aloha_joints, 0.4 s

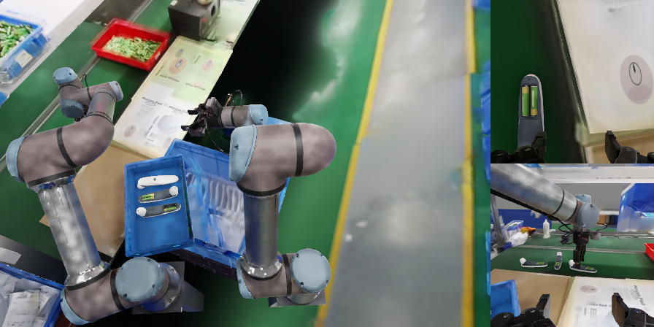R joints 92 -62 117 -184 -28 132, 566 145 292, 26 89 -37, 96 -28 0, 71. L joints 107 -34 60 -116 -90 -127, 729 600 74, -1 0 -100, -59 -81 0, 67. Camera -127 -50 1181, 49 -2 -87, -5 -100 0
[1.867, -0.598, 1.055, -2.025, -1.577, -2.210, 0.77, 1.601, -1.082, 2.046, -3.203, -0.485, 2.312, 0.81]

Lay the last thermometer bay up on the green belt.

[1.857, -0.625, 1.090, -2.033, -1.577, -2.221, 0.90, 1.601, -1.082, 2.046, -3.203, -0.484, 2.312, 0.80]
